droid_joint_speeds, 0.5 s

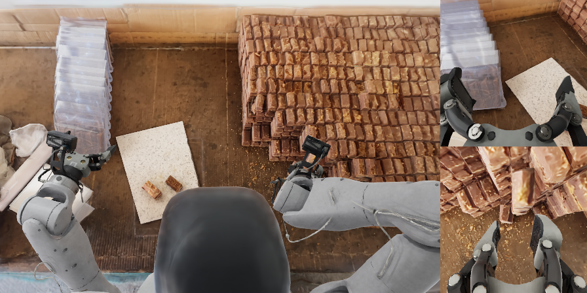R joints 62 -63 -70 -136 118 35 -51, 400 -281 140, 62 -33 -71, -47 -88 0, 44. L joints 82 -84 -123 -127 51 -32 -63, 460 341 227, 93 -26 -26, -27 -96 0, 121. Camera 66 -7 1112, 39 -1 -92, -1 -100 1

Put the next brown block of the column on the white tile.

[0.00, 0.03, -0.05, 0.02, -0.04, -0.01, 0.01, 0.62, 0.00, 0.00, 0.00, 0.00, 0.00, 0.00, 0.00, 0.00]
